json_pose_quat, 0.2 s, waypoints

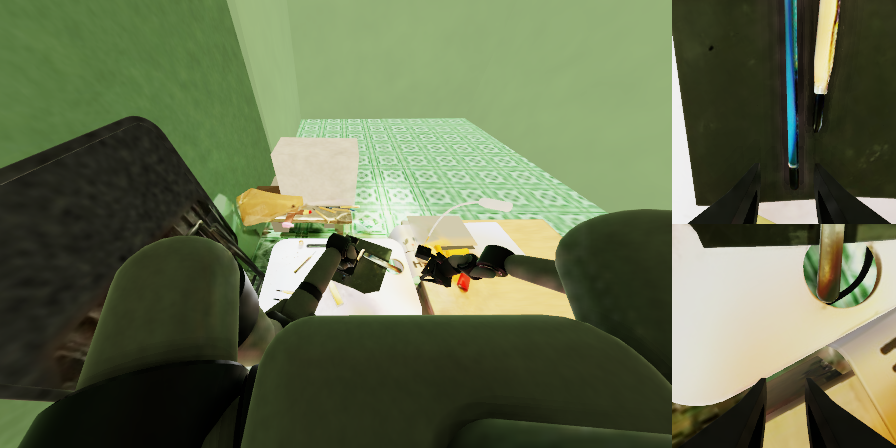R 400 -264 102, 20 38 -90, 88 -47 0, 23. L 460 22 46, 23 -11 -97, -45 -89 -1, 31. Base. Camera 64 58 726, 69 0 -72, 0 -100 0
{"right": {"position": [0.400, -0.264, 0.102], "rotation": [0.112, -0.836, -0.503, -0.188], "gripper": 0.023}, "left": {"position": [0.460, 0.022, 0.046], "rotation": [0.027, 0.965, -0.228, 0.125], "gripper": 0.031}, "base": [0.000, 0.000, 0.000]}

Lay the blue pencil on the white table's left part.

{"right": {"position": [0.400, -0.263, 0.102], "rotation": [0.112, -0.836, -0.503, -0.187], "gripper": 0.024}, "left": {"position": [0.459, 0.022, 0.040], "rotation": [0.027, 0.965, -0.228, 0.124], "gripper": 0.032}}
